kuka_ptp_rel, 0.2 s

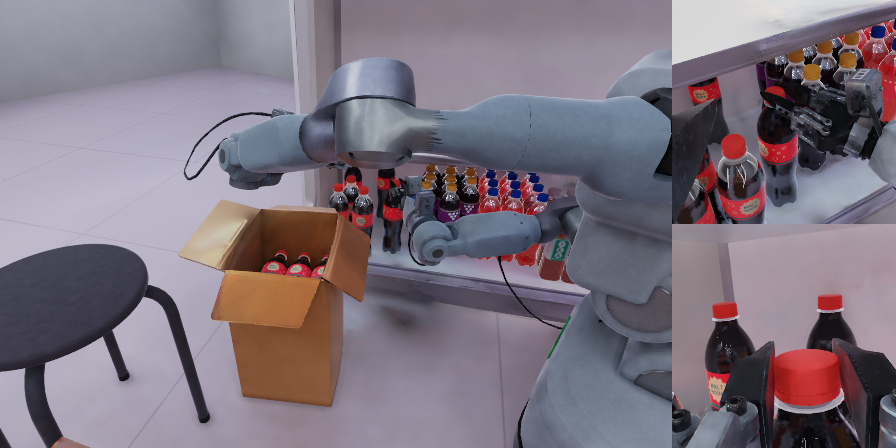R joints -46 90 -15 73 5 7 82, 581 -154 252, 77 -63 9, -64 -77 0, 28. L joints 146 49 -84 -57 -97 -22 78, 569 89 413, -8 -96 -25, -100 8 -1, 83. Camera 7 821 769, 55 -66 -51, -77 -64 0

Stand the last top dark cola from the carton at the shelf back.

R: PTP_REL {A1 1.09, A2 -0.34, A3 1.83, A4 -1.66, A5 0.33, A6 0.99, A7 -3.12}
R: GRIP(0.6)
L: PTP_REL {A1 -0.03, A2 0.00, A3 0.02, A4 0.00, A5 0.02, A6 0.05, A7 0.02}
L: GRIP(82.0)
